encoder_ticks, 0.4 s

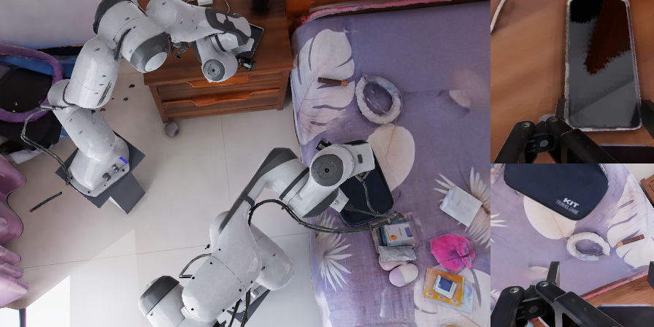R joints -4 -63 -6 -161 -2 126 -9, 349 -356 834, 47 1 -88, -1 100 0, 89. L joints -16 29 3 -126 116 163 38, 566 178 450, 57 16 -80, 26 -97 -1, 78. Camera -189 -431 2303, 23 18 -96, 61 -79 0
2007,1333,1975,220,2027,3482,1942,89,1866,2382,2086,618,3370,3902,2476,78

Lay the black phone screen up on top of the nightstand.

2007,1333,1975,220,2027,3482,1942,89,1866,2381,2087,617,3370,3908,2477,38
